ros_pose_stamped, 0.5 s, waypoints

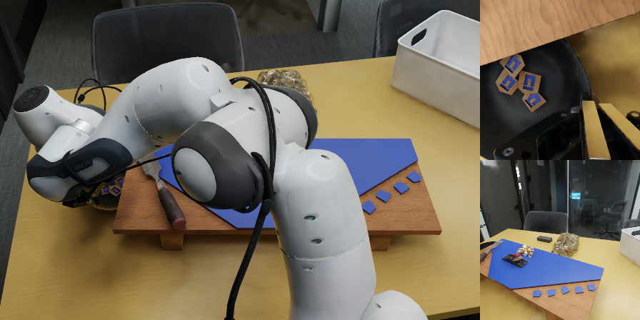R 510 431 61, 13 -9 -99, -88 44 -16, 4. Camera -253 185 920, 70 -9 -71, -13 -99 0
pose: {position: {x: 0.5098, y: 0.4306, z: 0.0610}, orientation: {x: -0.524, y: 0.848, z: -0.075, w: 0.033}}
gripper: {position: 0.0038}

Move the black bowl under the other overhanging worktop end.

pose: {position: {x: 0.5158, y: 0.4827, z: 0.0657}, orientation: {x: -0.516, y: 0.853, z: -0.069, w: 0.045}}
gripper: {position: 0.0003}
